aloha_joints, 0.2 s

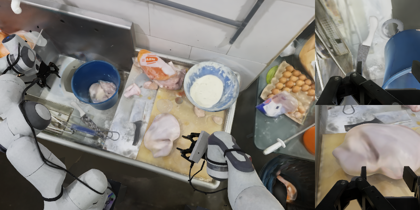R joints 38 -8 -14 -161 98 142 34, 339 -38 382, 13 75 -64, 98 -17 0, 60. L joints 58 55 -20 -72 11 105 143, 493 741 283, -17 -29 -94, 95 -29 -9, 78. Camera 154 30 1518, 29 8 -95, 27 -96 0
[1.007, 0.963, -0.355, -1.251, 0.193, 1.839, 2.493, 0.88, 0.663, -0.143, -0.246, -2.814, 1.711, 2.486, 0.588, 0.67]

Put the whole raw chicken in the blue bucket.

[1.052, 0.853, -0.390, -1.321, 0.135, 1.779, 2.482, 1.00, 0.663, -0.143, -0.246, -2.814, 1.711, 2.486, 0.588, 0.68]
